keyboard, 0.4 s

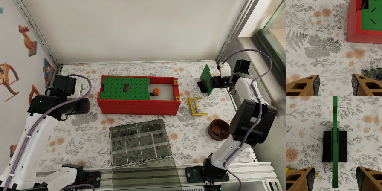R 421 741 577, -13 78 62, 98 1 19, 50. L -271 640 357, -2 87 48, 100 0 5, 40. Camera 879, 1 84 54, 100 -1 0

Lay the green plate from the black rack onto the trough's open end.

R> a1 f7 w5 x1
